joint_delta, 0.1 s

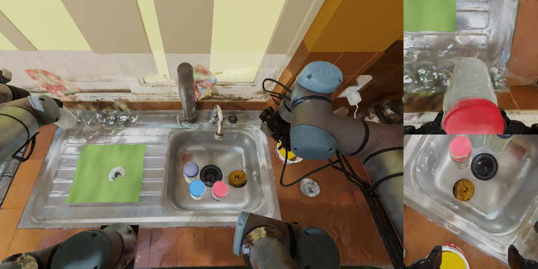R joints 76 -112 130 -111 -92 46, 345 -260 178, 3 -5 -100, 87 50 0, 88. L joints 110 -88 121 -149 -99 18, 486 571 190, 47 0 -88, 0 100 0, 71. Camera 75 3 754, 44 -2 -90, -1 -100 1

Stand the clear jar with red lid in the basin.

L499496501501500499461
